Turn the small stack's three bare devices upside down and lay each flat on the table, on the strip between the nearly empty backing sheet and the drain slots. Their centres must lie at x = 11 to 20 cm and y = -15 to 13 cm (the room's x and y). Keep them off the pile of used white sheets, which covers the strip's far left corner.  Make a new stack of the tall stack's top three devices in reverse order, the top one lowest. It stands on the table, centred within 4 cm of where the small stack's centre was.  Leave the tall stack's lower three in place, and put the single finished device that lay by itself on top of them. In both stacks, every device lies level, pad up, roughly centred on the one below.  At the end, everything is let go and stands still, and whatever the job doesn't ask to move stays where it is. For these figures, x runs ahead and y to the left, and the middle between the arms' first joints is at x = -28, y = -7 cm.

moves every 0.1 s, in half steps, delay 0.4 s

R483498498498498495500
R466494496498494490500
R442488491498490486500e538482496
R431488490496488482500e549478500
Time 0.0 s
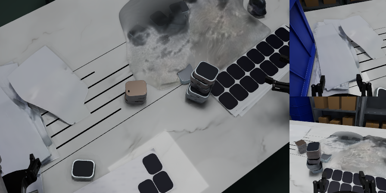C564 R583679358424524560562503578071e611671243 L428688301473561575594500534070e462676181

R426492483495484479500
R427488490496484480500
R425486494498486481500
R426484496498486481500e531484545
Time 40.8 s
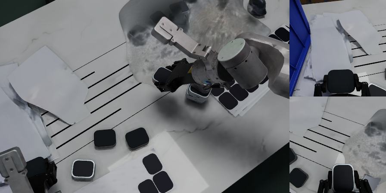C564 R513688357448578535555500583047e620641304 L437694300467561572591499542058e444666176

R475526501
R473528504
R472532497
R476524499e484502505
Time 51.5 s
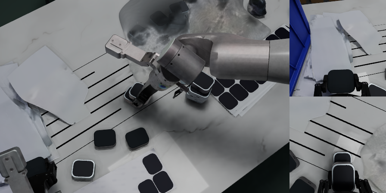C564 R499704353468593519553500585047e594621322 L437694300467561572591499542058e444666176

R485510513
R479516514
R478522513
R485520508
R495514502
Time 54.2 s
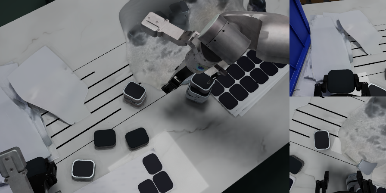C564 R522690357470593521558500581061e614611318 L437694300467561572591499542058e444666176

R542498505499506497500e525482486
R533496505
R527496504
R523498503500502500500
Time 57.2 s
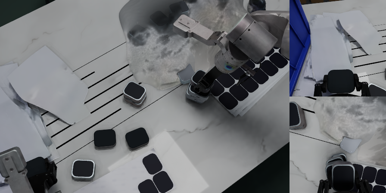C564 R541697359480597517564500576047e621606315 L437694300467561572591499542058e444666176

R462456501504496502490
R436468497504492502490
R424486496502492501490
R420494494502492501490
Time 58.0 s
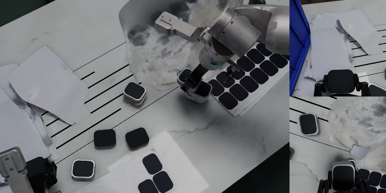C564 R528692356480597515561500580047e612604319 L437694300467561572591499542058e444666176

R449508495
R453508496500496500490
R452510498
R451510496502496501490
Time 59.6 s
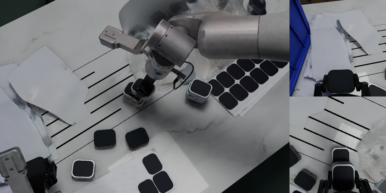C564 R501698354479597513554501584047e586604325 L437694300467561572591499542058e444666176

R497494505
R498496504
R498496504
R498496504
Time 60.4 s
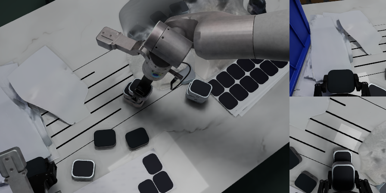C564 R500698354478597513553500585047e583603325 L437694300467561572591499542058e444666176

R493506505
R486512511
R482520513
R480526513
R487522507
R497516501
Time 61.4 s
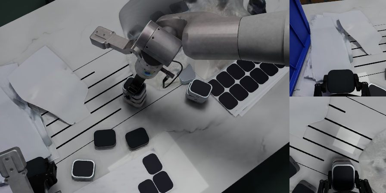C564 R495702357478597513553501585047e578605325 L437694300467561572591499542058e444666176

hold
hold
hold
R502492501
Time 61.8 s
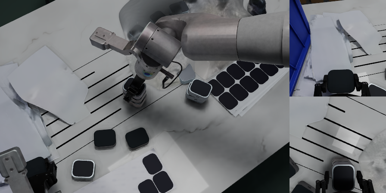C564 R495703357478597514553500585061e578606325 L437694300467561572591499542058e444666176

R500484500
R489470486500496500500
R479462471501492503500e498470499
R465472453500486504500
R461486445502482505500
R461494440500482504500
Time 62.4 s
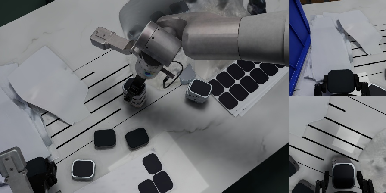C564 R495701356478597513553500585061e578605325 L437694300467561572591499542058e444666176

R462498438500484504500
R459500439502484505500
R459504435501482503500
R460508433501484503500
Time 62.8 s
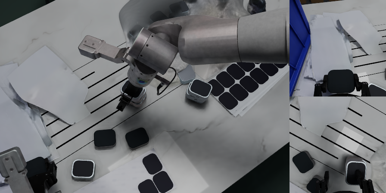C564 R489697347475596511545501589061e577602325 L437694300467561572591499542058e444666176

R458510432501484503500
R461512431501482503500
R461512431502484501500e471526495
R462514432502484501500e470530494
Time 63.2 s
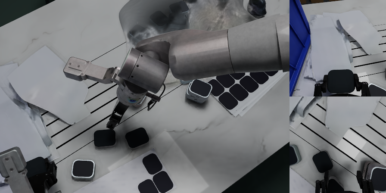C564 R482698335471595509535502594061e573602324 L437694300467561572591499542058e444666176

R462516429499484502500
R476510454499490502500
R478508464501492503500
R479508465502492501500
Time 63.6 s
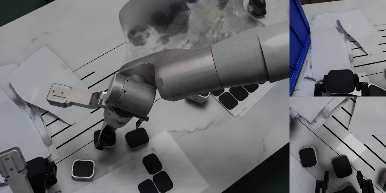C564 R474700323469595507524500597061e567605323 L437694300467561572591499542058e444666176

R479510461500492500500
R482508469501492503500
R485506477501494503500
R489504477
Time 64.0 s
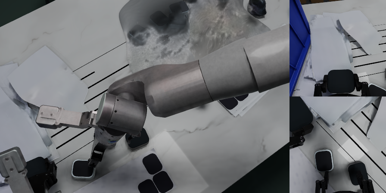C564 R470702314468594505517501599061e563608322 L437694300467561572591499542058e444666176

R494502486
R492502489500496500500
R492502489
R493504487e496516498
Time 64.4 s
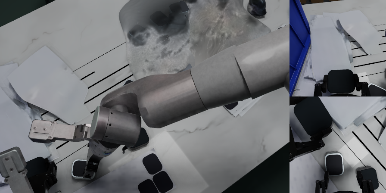C564 R466704307467594504513500599061e559609321 L437694300467561572591499542058e444666176

R493504487500498500500e497518496
R492504485
R494502490500498500500
R496500496
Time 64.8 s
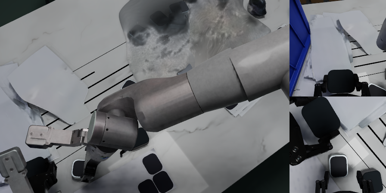C564 R465704306466594504511500599061e558610320 L437694300467561572591499542058e444666176

R496498498
hold
hold
hold
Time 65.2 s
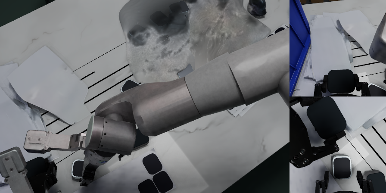C564 R464705304466594503510500599061e557612319 L437694300467561572591499542058e444666176

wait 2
R496510500501498494500
R490522502499496488500
R489536499499496488500
R492546503501498489500
R498540499499498493500
R501528498
R503516499500500500460
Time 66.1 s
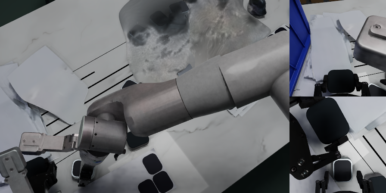C564 R463707304471596502508500600061e553613318 L437694300467561572591499542058e444666176

R503508499500500500460e504512500
R503504499500500500460
R504504500500502500460
R504504500500502500460
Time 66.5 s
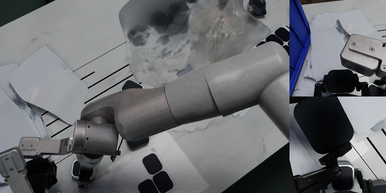C564 R462713304474597502507500600055e549616315 L437694300467561572591499542058e444666176

R504504500500500500460
R504494500
R504484500
R513462506501502498490
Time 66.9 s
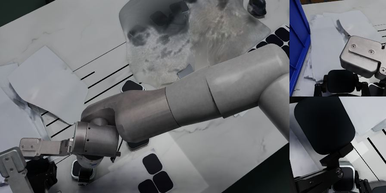C564 R462714304474597502507500600047e550617315 L437694300467561572591499542058e444666176

R521442511500506500490
R537442521500508500490
R552452526500508500490
R555458528500508500490
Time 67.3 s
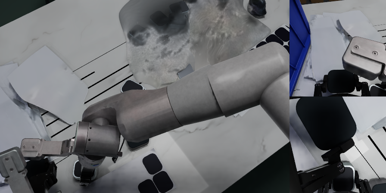C564 R463712304475597502507500600047e551616316 L437694300467561572591499542058e444666176

R556462530500510500490 L504500502
R556466535502512501490 L505500503
R558468536502512501490 L505500503
R538478523502506501490
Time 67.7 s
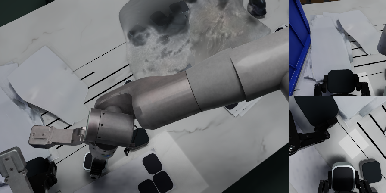C564 R472703307477597502512501599047e560610321 L437694300467561572591499542058e444666176

R538484528502506501490 L508502502
R551484532502510501490e553474506 L513504504500502500490
R562482542502512501490e564470505 L519504507
R538484530502508501490 L511502505
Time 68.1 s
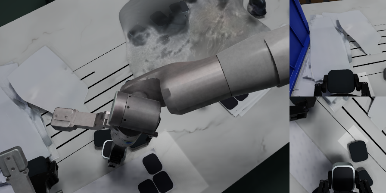C564 R484698312477597504519501598047e572606324 L437694300467561572591499542058e445666177

R538486532502508501490 L515506505
R549488536502508501490 L519508507500502500490
R562488547502510501490 L527510509
R538492530502508501490 L517506506
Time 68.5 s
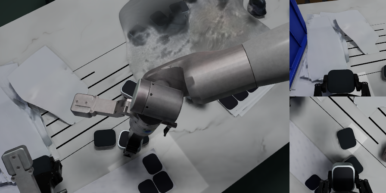C564 R493695318478597505525500597047e581602325 L440695301468561572591499541058e446667177

R538494532502508501490 L521508508500502500490
R548494538501508503490 L524512510502504501490
R561494548502512501490 L533516510
R540494531502508501490 L521512506
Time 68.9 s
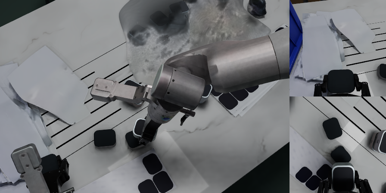C564 R503694324478597507530500595047e591600324 L444696302469561573591499540058e447669179

R538494532502506501490 L521514506498502499490
R547496539501508503490e543488486 L521516508
R560498550502510501490e551488483 L527522509500504500490
R538496535502506501490 L517514506
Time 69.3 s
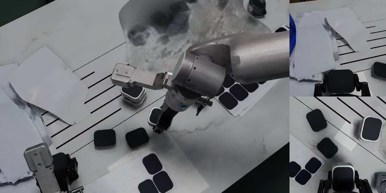C564 R512693331478597509535500594047e601600323 L448699304470561574592499539058e449670180

R538496532502506501490 L516514504
R549496540502508501490 L517516506
R561498548502510501490 L521522506500502500490
R539496533502506501490 L514514503
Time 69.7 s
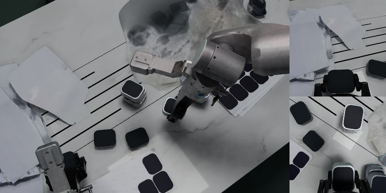C564 R521693338478597510539500592047e609599320 L453702305471561574593499537058e450671182

R535496529502506501490 L510510503
R533496528 L505508503
R537498530502506501490 L508510502
R530496524 L506508501
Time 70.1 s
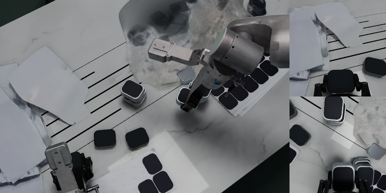C564 R532693345478597511544500590047e616599317 L456705306472561574593499536058e452672182

R524496519e511486492 L506506501500502500490
R519496516e505484494 L504506500
R513494518502502501490 L502506501
R510492516 L502504501
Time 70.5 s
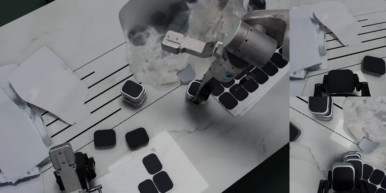C564 R537693349477597512545500589047e620599315 L457707307472561574593499536058e452672183

R509496513 L502502501
R510496512 L502502501
R510496512502502501490 L502504501
R510496512
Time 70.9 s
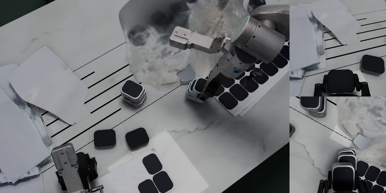C564 R541693351478597511546500589047e621597314 L458708307472561574593499536058e452673183

R505496507e498488499
R502496505e497488501
R496494504
R494494504
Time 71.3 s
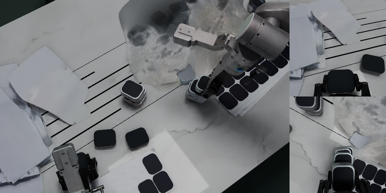C564 R543693353477597512547500588047e623597313 L458708307472561574593499536058e452673183

R496496503
R496496503
R497498501
hold
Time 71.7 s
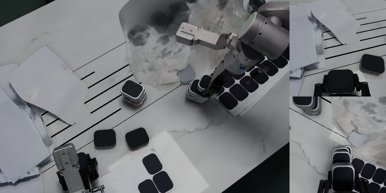C564 R544693354477597512547500588047e623596313 L458708307472561574593499535058e452673183

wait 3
R491504504
R483508507
R478518509 L500512500
R478524509498502499490 L500524500
R487520504 L499526497497502501490
R496514503 L500522496
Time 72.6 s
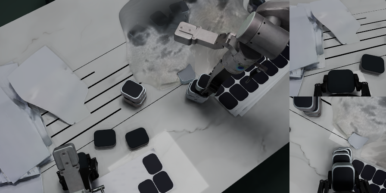C564 R543693354477597512547500588047e621596314 L458708307472561575593499535058e452673183

R500508500500500500516 L499510497498500499514
R502504501500500500516 L498504499500500500514
R502502501500500500514 L498502499500500500512
L497502496
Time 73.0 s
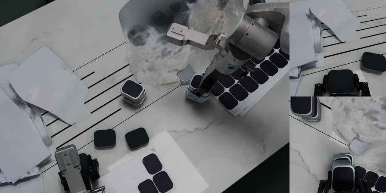C564 R539697356477597512548500588047e617597316 L458712307473561575594499535058e452673183

L497504496
L497504496
hold
R502494501 L499490497
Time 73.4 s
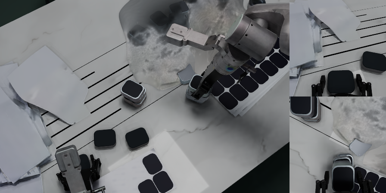C564 R539697356477597512548500588061e617597316 L458712307473561575594499535069e452673183

R502486501 L501476498
R503460499 L503442490
R504438497 L507422481
R505422498 L508426479
R508416497 L507444481
R504442500 L504472488
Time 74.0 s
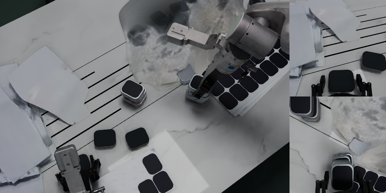C564 R540696356478597512548500588061e618596316 L458710306473562574594499535070e452672182

R499468502e502476492 L502490496
R501484498e497476496
R502484501
R500486500
